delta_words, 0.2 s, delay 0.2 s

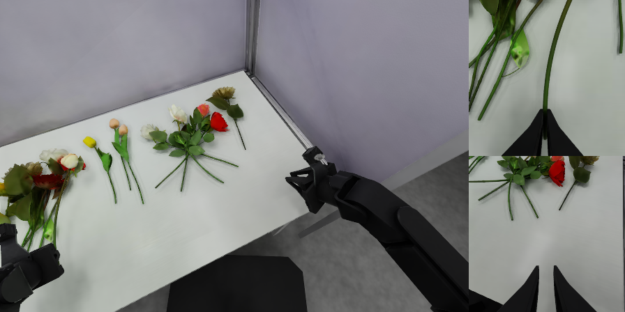R 148 476 209, -54 64 54, 71 0 71, 16. L -411 535 38, -23 87 44, 88 0 47, 4. Base. Camera 607, 1 87 50, 100 -1 0

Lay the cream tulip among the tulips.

R right 0 tipaway 0 open 1 L left 2 down 1 near 6 tipnear 2 ccw 2 tipleft 1 close 4 B500500500
